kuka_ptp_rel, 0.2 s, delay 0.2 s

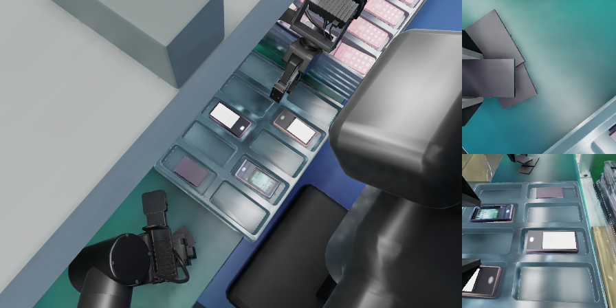R joints -18 -72 38 -115 -141 52 -35, 293 -180 154, 1 60 -80, 0 -80 -60, 57. L joints -54 63 -85 -115 102 67 34, 264 248 37, -4 -5 -100, -65 -76 7, 41. Camera 146 206 944, 18 -24 -95, -80 -60 0

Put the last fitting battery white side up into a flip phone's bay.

R: GRIP(58.3)
L: PTP_REL {A1 0.12, A2 0.00, A3 -0.03, A4 0.08, A5 -0.29, A6 -0.03, A7 -0.22}
L: GRIP(34.9)
